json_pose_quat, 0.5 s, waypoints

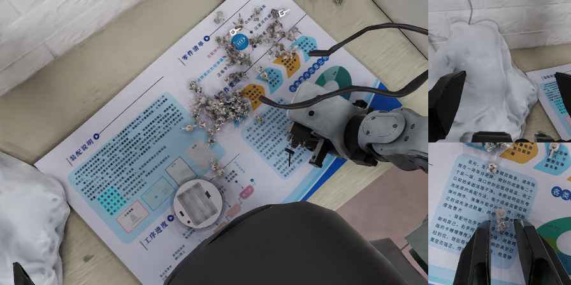R 168 -175 15, 50 25 -83, 44 -90 -1, 19. L 220 225 173, 93 -20 -32, -21 -98 0, 82. Camera 115 13 717, 15 -12 -98, -60 -80 0
{"right": {"position": [0.168, -0.175, 0.015], "rotation": [0.071, -0.932, -0.214, -0.283], "gripper": 0.019}, "left": {"position": [0.220, 0.225, 0.173], "rotation": [0.062, 0.808, -0.085, 0.580], "gripper": 0.082}}

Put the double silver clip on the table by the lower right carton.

{"right": {"position": [0.168, -0.175, 0.011], "rotation": [0.071, -0.930, -0.218, -0.286], "gripper": 0.018}}
